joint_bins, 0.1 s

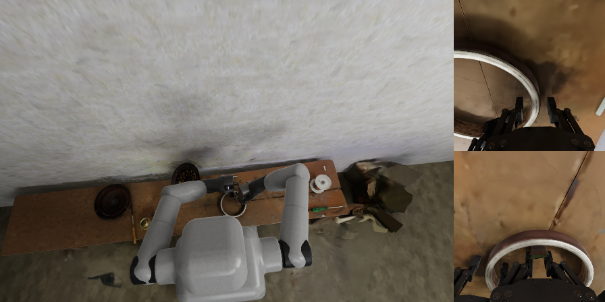R joints 75 19 -141 -86 -140 -26 -18, 290 -123 22, -3 8 -100, -93 -36 0, 16. L joints -61 -9 122 -49 127 -40 22, 347 -81 20, 0 -14 -99, 100 -4 1, 33. Camera 43 -36 1393, 39 -3 -92, -10 -100 -1

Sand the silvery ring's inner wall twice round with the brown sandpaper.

128 128 128 128 128 128 128 0 128 128 128 129 128 128 130 0
